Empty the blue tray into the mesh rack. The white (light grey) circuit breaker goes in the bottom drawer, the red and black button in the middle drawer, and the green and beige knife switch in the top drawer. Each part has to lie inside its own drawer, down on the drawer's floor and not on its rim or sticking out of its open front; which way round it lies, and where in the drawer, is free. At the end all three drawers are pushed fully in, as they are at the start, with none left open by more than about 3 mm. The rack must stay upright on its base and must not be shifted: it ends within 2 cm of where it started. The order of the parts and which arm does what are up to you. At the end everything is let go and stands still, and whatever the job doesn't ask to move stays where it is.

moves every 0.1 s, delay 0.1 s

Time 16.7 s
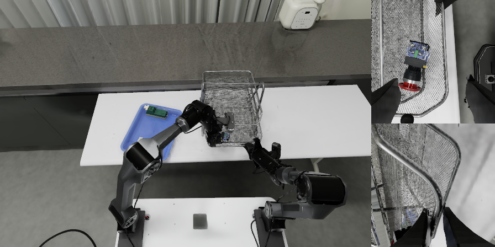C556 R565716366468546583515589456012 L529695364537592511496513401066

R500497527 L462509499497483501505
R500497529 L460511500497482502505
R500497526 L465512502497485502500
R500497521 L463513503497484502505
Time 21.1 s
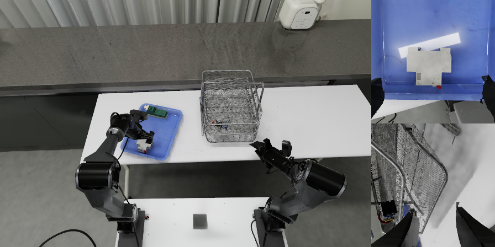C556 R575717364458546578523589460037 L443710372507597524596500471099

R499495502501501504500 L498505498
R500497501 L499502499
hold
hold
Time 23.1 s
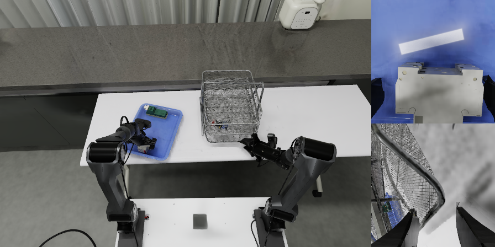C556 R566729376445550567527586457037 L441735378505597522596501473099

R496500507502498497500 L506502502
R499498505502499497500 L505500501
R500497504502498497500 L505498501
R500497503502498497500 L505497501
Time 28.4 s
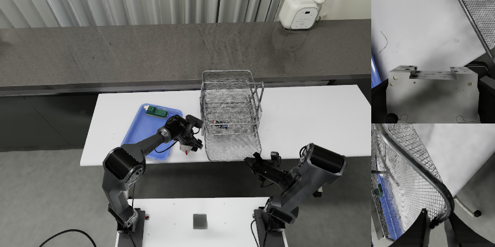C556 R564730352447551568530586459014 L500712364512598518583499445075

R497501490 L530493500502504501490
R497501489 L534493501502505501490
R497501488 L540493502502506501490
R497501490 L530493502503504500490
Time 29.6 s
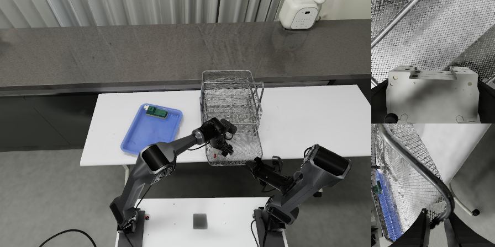C556 R565730347447551568531586459014 L532716361514598514573500432075

R495501493 L516501504503503499490
R495501494 L507502505504501499490
R495501494 L505503506504501498490
R495501494 L504503506504501498490
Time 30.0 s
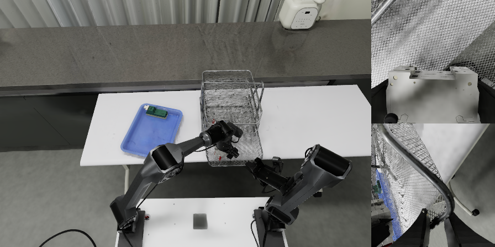C556 R565730346447551568531586460014 L538721360513598513571500429075

R495501495 L503502506504501498490
R496501496 L503499506504501498490
R496501497 L504497505504501498490
R496501497 L504496505504501499490
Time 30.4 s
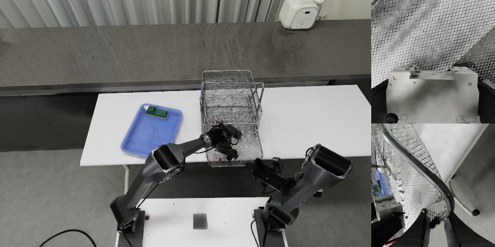C556 R565730346447550568530586460014 L539727360513598513571500429075

R496501497 L504496505504501499490
R497501497 L503498504504501499490
R498501498 L503498504504501499490
R498501498 L502497504503500499490
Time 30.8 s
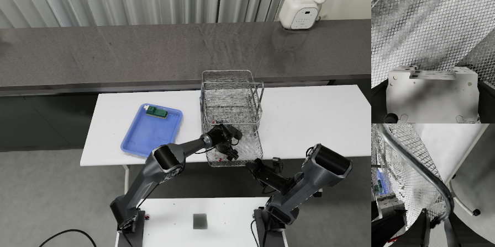C556 R565730346447550568530587460014 L540727361515598514570499429075

R499501498 L500497503
R499501498 L500497503
L500497503
L500497503
L500497502
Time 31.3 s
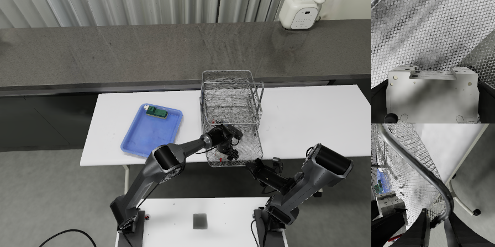C556 R565730346447550568530587460014 L540727361516598515570499429075

L500497502
L499498502
L499498502
L499498501
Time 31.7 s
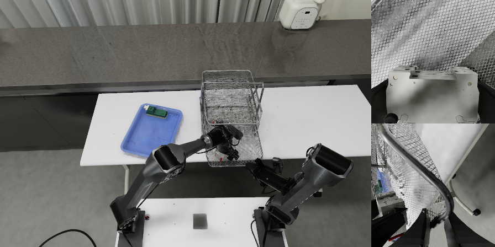C556 R565730346447550568530587460014 L540727361515598516570500429075

L499498501
L499498501
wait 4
R500499500 L500499500500501500524
R500498500 L500499500500501500524
R500498500 L499484499500501500519
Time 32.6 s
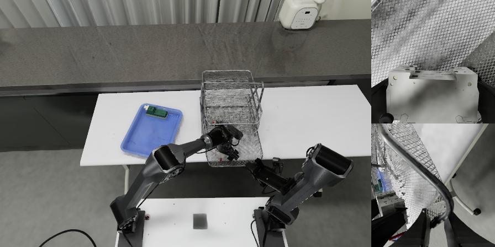C556 R565730345446550568529587460014 L540727361515597516570501429086

L497469497
L496458496
R500498509 L487457501502504501500
R500498518 L477462505503506502500
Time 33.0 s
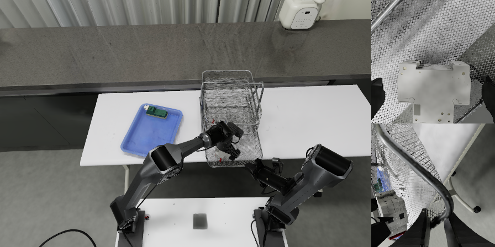C556 R564730345445550567529586459014 L539719360515598516570501428097

R502498524 L471469508504508504500
R504498529502501498490 L464478510504509505494
R505497531502501498490 L460485511504510507494
R505497531503501498490 L459490512504510507500
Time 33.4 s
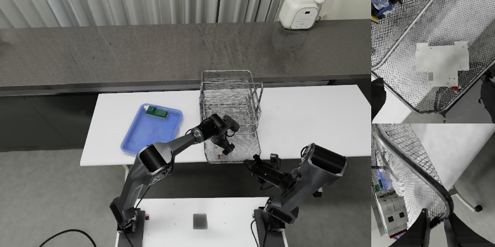C556 R563730349444551566528586458014 L532708362515597519564506424095

R505497532503501498490 L459493515504511508500
R505497533503501498490 L459495518503511509500
R505497532503502498490 L463497518503511508500
R505497533503502498490 L462500520502511509493
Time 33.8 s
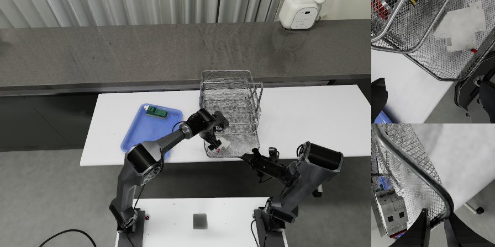C556 R563730358444551565529586458014 L517704368510597523553515416092

R505496534503502498490 L461502521502511510493
R505496532503502498490 L466504520501510509500
R505496534502502498490 L465506522501510510500
R505496536502503498490 L465507523500510510500
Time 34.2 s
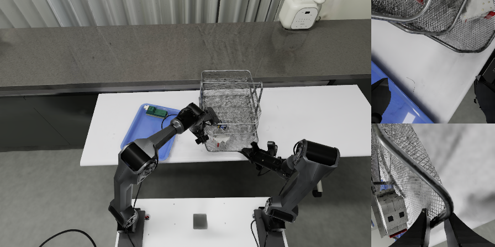C556 R563730365443551565529586458014 L506703375505596526541522411086

R505496533502503498490 L469507520500509509500
R506496528503503498490 L468509522499509509500
R506496525503503498490 L467511524499510510500
R506496521502503498490 L472511521499508509500
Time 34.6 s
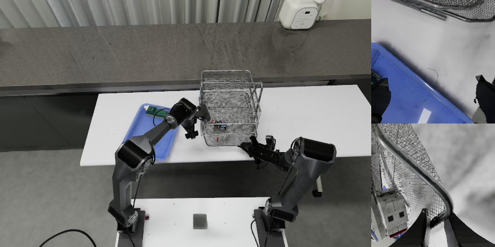C556 R563730372443551565529586458014 L498702382501596528531526409086

R506496520502503498490 L471511523500509508494
R506496520502503498490 L470511526501509508494
R506496518502503498490 L476510523501508506500
R506496514502503498490 L475510525501508507500
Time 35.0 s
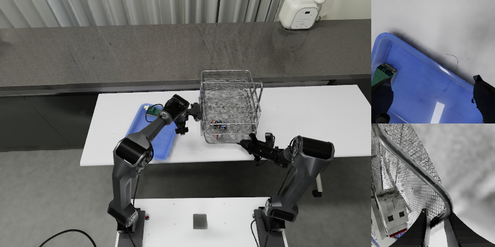C556 R563730376443550565529586459014 L487704389495596529518529406080

R507496511502503498490 L472510527502510507500
R507496510502503498490 L479509522502507505500
R507496510502503498490 L477509524502508505500
R506496510502503498490 L474510526502508506500
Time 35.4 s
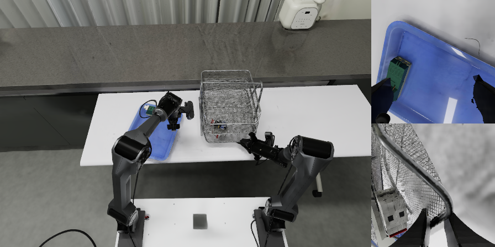C556 R563730377443550565529586459014 L479706396492595532508532406080

R506496508502503498528 L470511529502510507495
R506496507502503498528 L467509531503510508495
R505493506502503499521 L469508530503510507500
R502487507503503503500 L471508530503510507500
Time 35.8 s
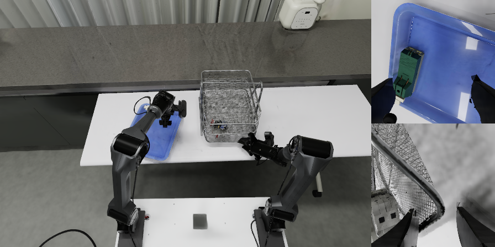C556 R564732377445554564534584458038 L471708402490594534497534406076

R508482497503503504500 L472508529503509506500
R514480486502503504500 L473507528503509506500
R518476478502505505500 L476506525503508505500
R515476475502506507500 L480505522503507504500
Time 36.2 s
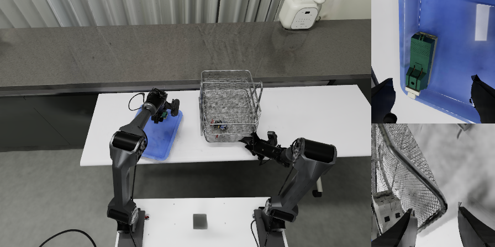C556 R568729375447554565535584459040 L461710411487592538484536408076

R512476478503507508500 L484504519503506504500
R507481486503506508500 L490503515502504503500
R504482490503508508495 L492502513502503502495
R503482492503509508495 L492502512502502501495
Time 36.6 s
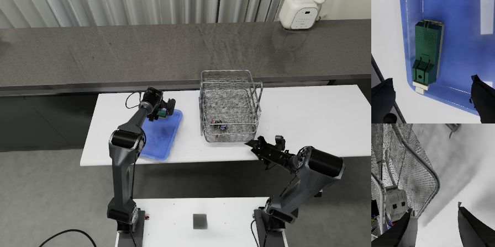C556 R572724369449552569533585460040 L457711414486591540478536409076

R502482493503509508500 L492502512502502501500
R503483496503510509500 L493502512502502501500
R503484497503509509500 L494502511
R503485497503509509500 L495502511502502501500
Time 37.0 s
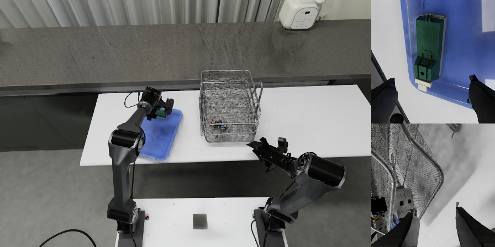C556 R573720366453550573530587460036 L454711416486590540475536410072

R503485498503509508500 L495501511
R503486498503509508500 L495501511
R503488499502508508500 L496501510
R502491500502506508500 L497501508
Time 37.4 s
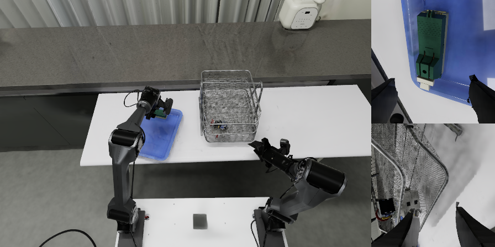C556 R574717365456547577527588461036 L453711418486590541473536411072

R501493501501505508500 L498501507
R500494501501504508500 L499501507
R500494501501504507500 L499501507
R500494501501504507500 L499501507
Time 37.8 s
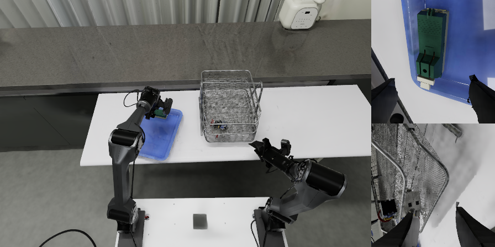C556 R574717365457547577526588461036 L453712418486590541473536411072

R500495501501503506500 L500500505
R500496501501502504500 L500500503
R500498501
hold
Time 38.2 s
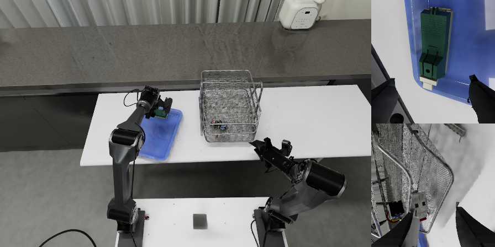C556 R574715365457543579520590462036 L453712419486590542473537411072

hold
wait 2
L496513506
L491526512500499500500
L490528512
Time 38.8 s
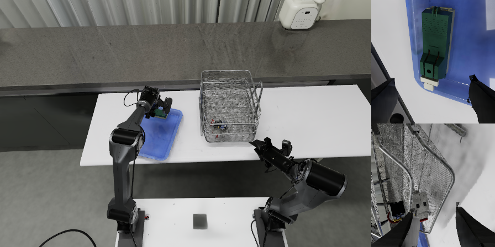C556 R574715365457543580519590462036 L452712420486590542473538411072

L491528512500499500495
L494523512501499500495
L495520512
L497512508
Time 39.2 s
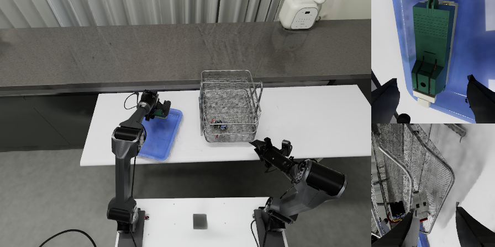C556 R574715365457543580519590462036 L450724424486590541474537411067

L497509506
L497507506
L498507506
L498507506
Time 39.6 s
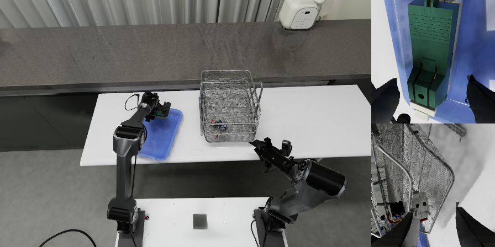C556 R574715365457543580519590461036 L449728426486590541474537411067

L498504504
L498503504
L498503504
L498504505
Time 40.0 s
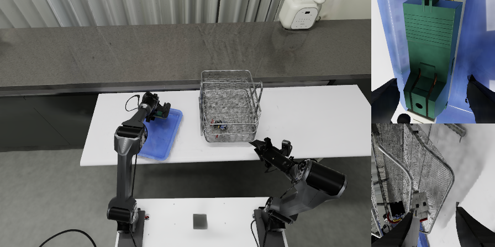C556 R574715365457543580519590461036 L448731428486590541474537411067

L498502503
L498499502
L499496501
L499496501
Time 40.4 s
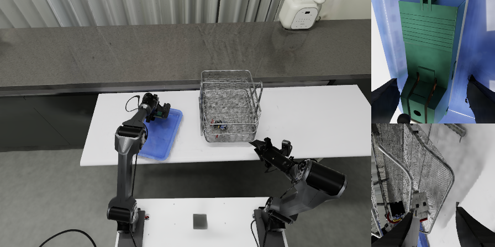C556 R574715365457543580519590461036 L448733428486590541474537411067

L500496501
L500496501
L500496501
L500496500
L500497500
L500497500
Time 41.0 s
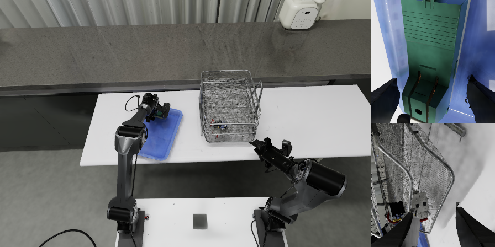C556 R574715365457543580519590461036 L448733429485590542474537411067

L500497500
L500498500
L500498500
hold
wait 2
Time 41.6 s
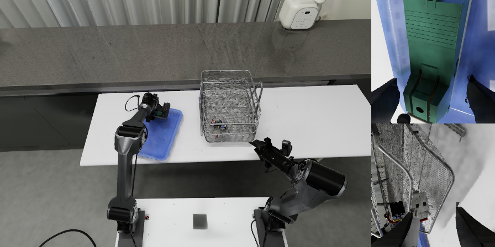C556 R574715365457543580519590461036 L448732429486590542475538411067

hold
hold
L500500500500500500460
L500500500500500500460
L500500500500500500460
